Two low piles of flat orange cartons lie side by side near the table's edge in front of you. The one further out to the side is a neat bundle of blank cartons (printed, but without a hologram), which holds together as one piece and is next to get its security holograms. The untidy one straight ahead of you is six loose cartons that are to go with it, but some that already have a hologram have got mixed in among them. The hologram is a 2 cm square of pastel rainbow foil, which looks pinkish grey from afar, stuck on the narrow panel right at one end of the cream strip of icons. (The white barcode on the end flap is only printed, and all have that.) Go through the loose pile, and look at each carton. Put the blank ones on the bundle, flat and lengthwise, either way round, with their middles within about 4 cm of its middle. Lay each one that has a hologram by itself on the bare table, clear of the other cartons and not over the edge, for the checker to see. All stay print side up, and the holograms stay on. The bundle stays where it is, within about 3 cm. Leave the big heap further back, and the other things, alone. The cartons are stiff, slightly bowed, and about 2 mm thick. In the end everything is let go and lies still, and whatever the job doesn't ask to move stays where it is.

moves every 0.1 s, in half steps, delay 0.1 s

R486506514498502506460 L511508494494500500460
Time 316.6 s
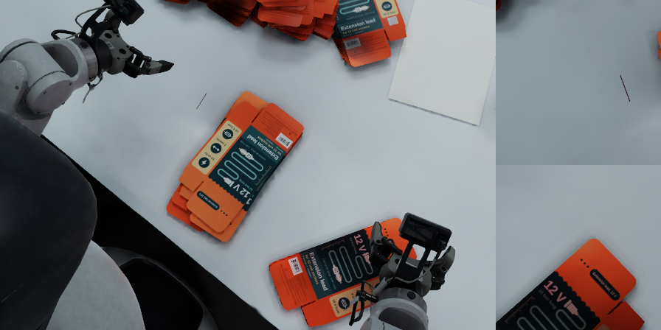C576 R571744280531558575592501462121e494739189 L459743372560559554567501426121e374737283

R472512525498502510460 L521516485486498498460
R455512542498502514472 L530520480482500497472
R448516548497504518490 L532520481482500497491
R450512549498502516500 L528518484485498500500
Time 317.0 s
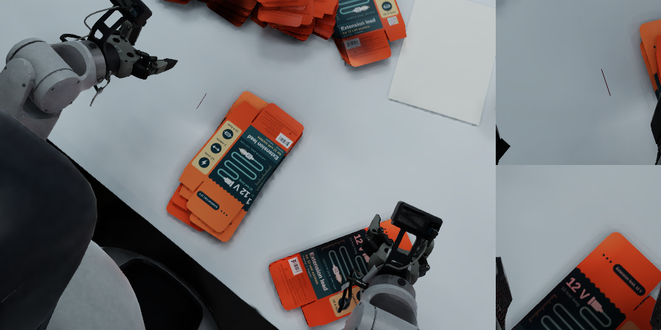C576 R567747283529562573591506459082e493740192 L462746369560563550567494426082e377737283

R451512547498502516500e505500513 L528516484486500498500
R448514548498502516500e508500512 L528516484486500498500
R453516541497500514500 L523516486486500498500
R454518544498502516500 L526514485486500498500e512500513
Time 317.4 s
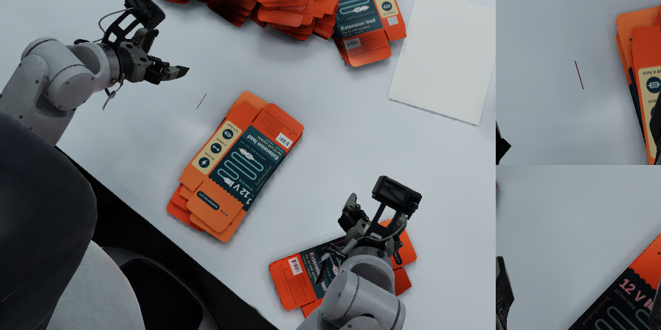C576 R556750294522567571588517456080e493741197 L467750365560568542568485428081e382738285

R448518548497504518500 L527518483483498499500e511500515
R459512537498502514500e513498512 L519512486489500500500
R461510536499500513500e518496508 L520512489490500498500
R461518536495502513500 L526516485486500498500
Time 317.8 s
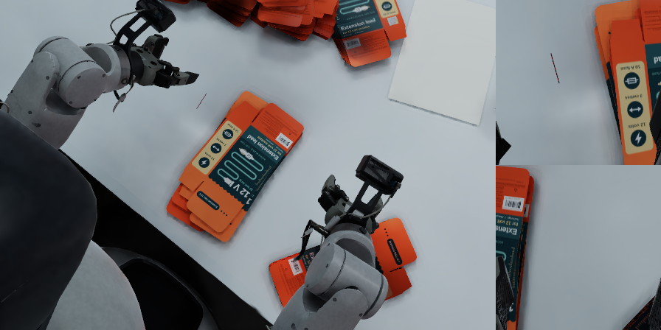C576 R547753302516571569584527453080e492741202 L472753363560571537569478431081e385738287

R452518543496502516500 L527518481483500499500
R452516543498502516500 L527516483486500498500e508498516
R458514539498502516500e512498518 L526514485487500499500e503498519
R461512536497502514500e519496512 L521516487489500500500
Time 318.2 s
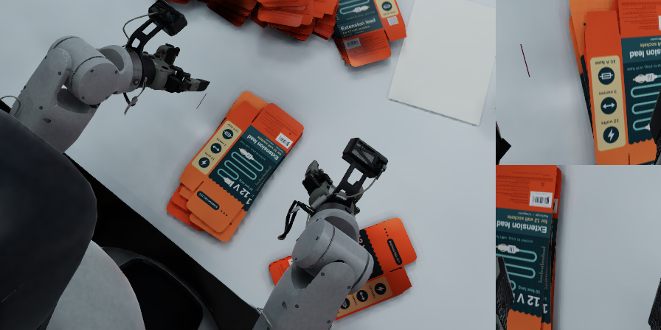C576 R539757309511574567581533451080e492741207 L476756359560574530569470434081e388737288

R471512529496500509500 L521514487487500499500
R469512528498500510500 L521514487487500499500
R470512526498502510500 L520510489490500498500
R470510525498502510500e513496512 L518510488490500498500e497498518
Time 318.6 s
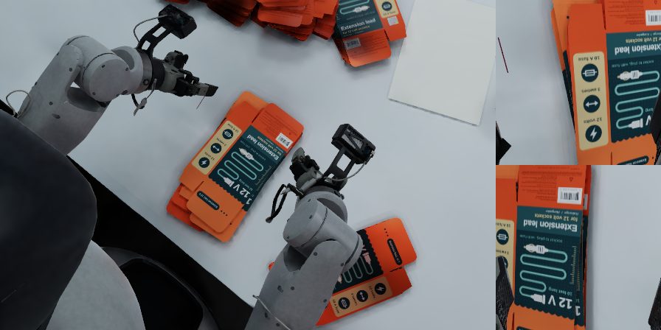C576 R532759316504576565576540449080e494740211 L480759357561576523569464437081e391737290

R474508522498502510500e519496506 L516510487489500500500e493498523
R482510518498500506500 L514512493491500501500
R482508518498500506500 L515510491492500499500
R480506518497502507500 L515510491492500499500
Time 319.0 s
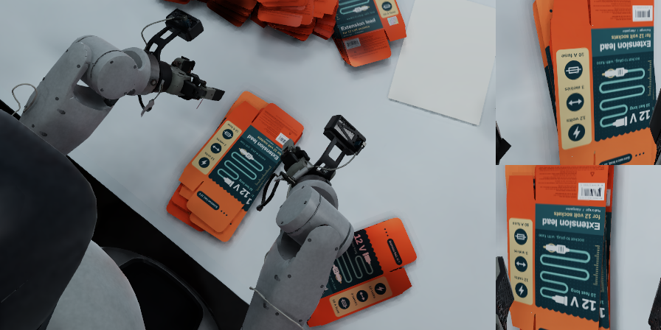C576 R527761320501577564573544447080e495740213 L483761355561577518569459440081e391737292

R482506517500502506500e515496506 L515508491492500499500e497498518
R483506515500500504500e520496499 L512506492494500500500e491496522
R493506506 L505504498
R493504506499500502500 L505504498497500501500
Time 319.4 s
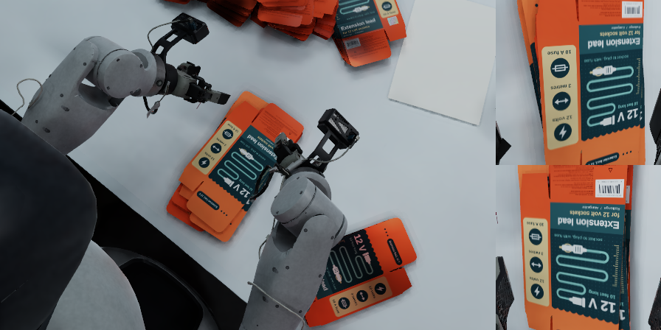C576 R524762323498577564570546446080e497739214 L486763353561578514569456443081e391736295

R492504508498500504500 L508506497496500500500
R490504509e517496501 L509504495e491496518
R490502509498500504500e522494498 L507504494496500500500e487496521
R493506506 L505506498496500500500
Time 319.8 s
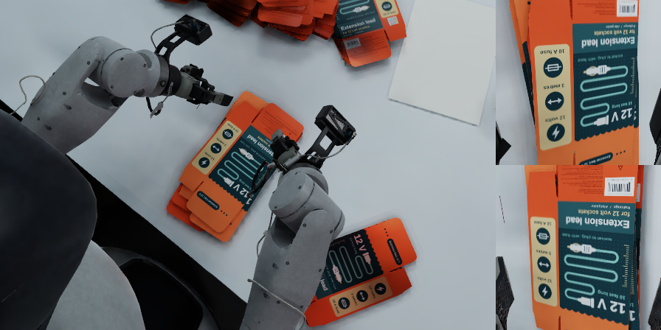C576 R522763325496577563569548446080e498739215 L487763352561578512569454444081e390736296

R495504507499502502500 L506504496
R497502503 L505502498
Re510498497 Le494498508
Re510498497 Le494498510
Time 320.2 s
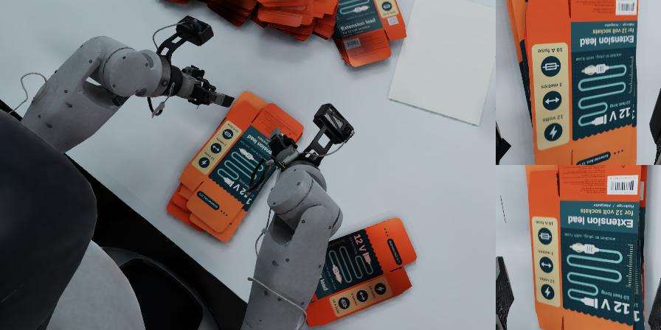C576 R521763325496578563568548445080e499739215 L488764352561578511569454445081e390736297

hold
hold
hold
hold
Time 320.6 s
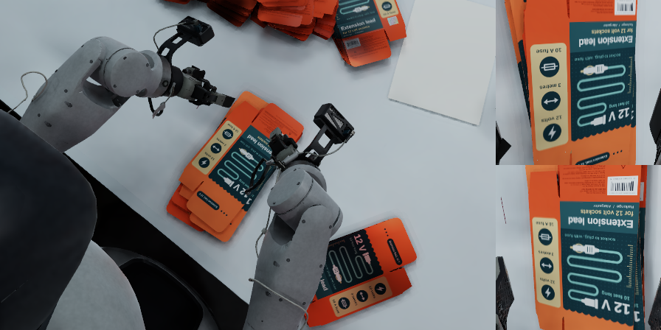C576 R521763325496578563568548445080e500738215 L488764352561578511569453445081e389736298

R492524488489498495483 L489512495497502501490
R488548478477496488483 L479526489494504504490
R482562471469496485469 L470536488493504506494
R482562469469496485477 L470536488493504506500e468498510
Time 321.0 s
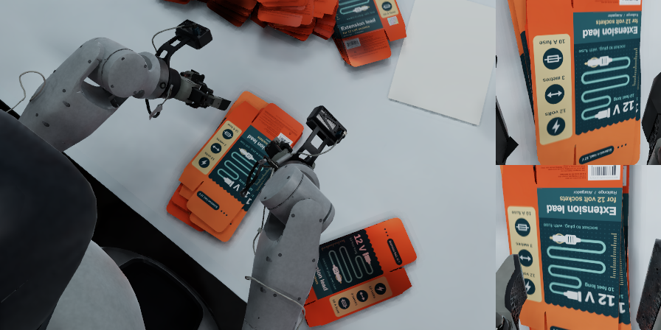C576 R520770322500584554571538441061e502738215 L486767350561579508569453444072e387736298

R487542479480496490487e528490501 L478526491496502505500e470496516
R489542480480498490476e529488503 L480524492498502506492
R492554471472496484478 L479526487494504504492
R489544478479496489487 L482522491494504504495
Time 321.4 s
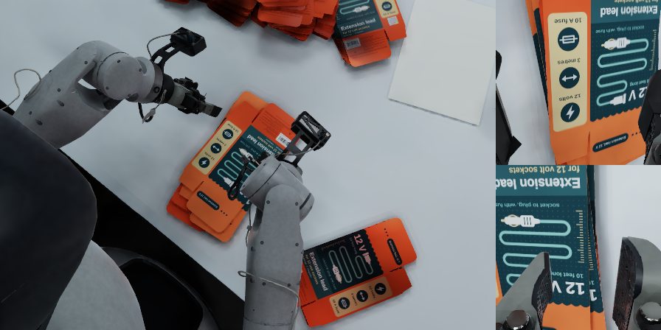C576 R517780317506592538575521437029e506736217 L482772348558581504569453445066e383735300

R489544485482498491476 L481522494496502505500e477494514
R487556479477498488478 L482522492497502503500e472494515
R482550482480496492490 L483520493
R484548498492498494500 L482522491496502505493
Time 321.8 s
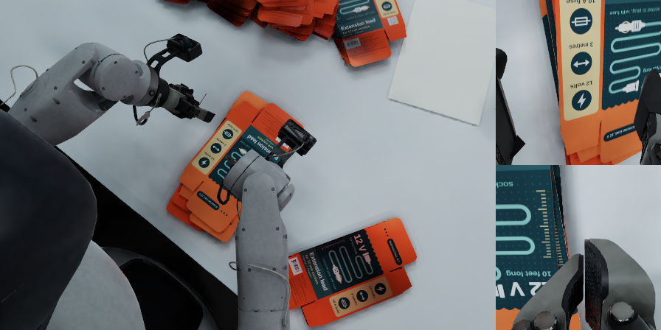C576 R514790313513596523577505436000e506736220 L478776347557582501569453445064e379735301

R487558505497500497500 L481526488494504504493
R484550502 L479528487494504504500
R487530501 L478526491496502505500e475492513
R488512508 L480522492496502505493e475490518
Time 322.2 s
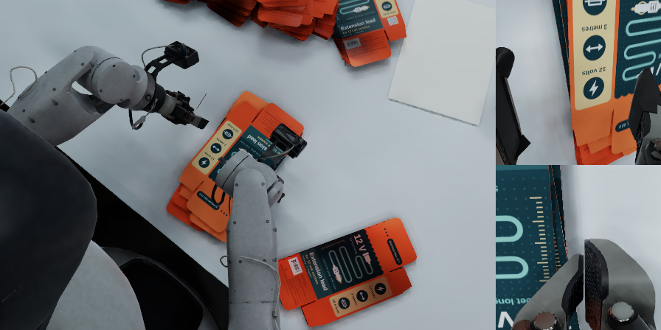C576 R512799313515597521577501437000e502736222 L475781344555584497569453445057e377734301

R484506508 L480524492498504506493
R479500513 L486522492497502503500
R478496517 L486524492497502503500
R477496519 L490522494
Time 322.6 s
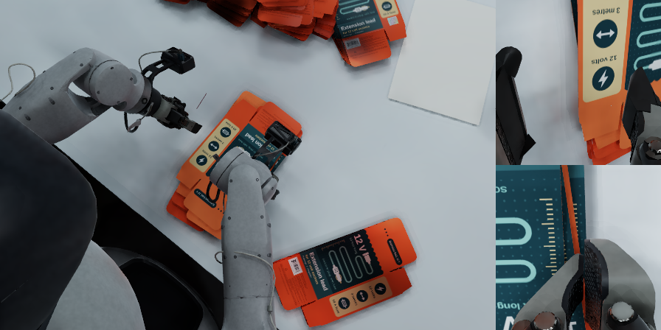C576 R509800315515597521577501437000e500736224 L472785343553585494569453444050e374733303

R477496519e475502520 L492522494497502501500
R478498517e471502518 L493522491e489494511
R472500516 L494520493e491494511
R474500515 L497520497
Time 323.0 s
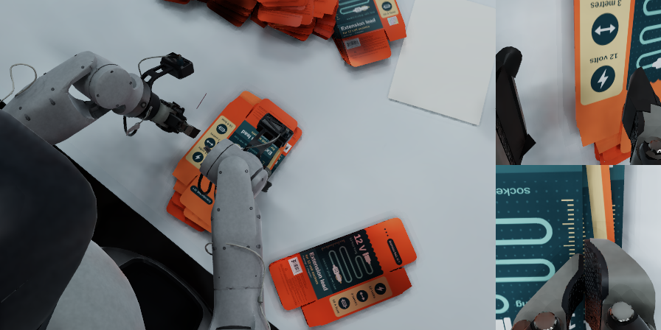C576 R505800319516597521577501437000e496736228 L471789342552585492568453445050e373733303

R476498516 L502516496
R483500510 L502510496
R485500509 L502508496
R488500508e478500511 L502508496
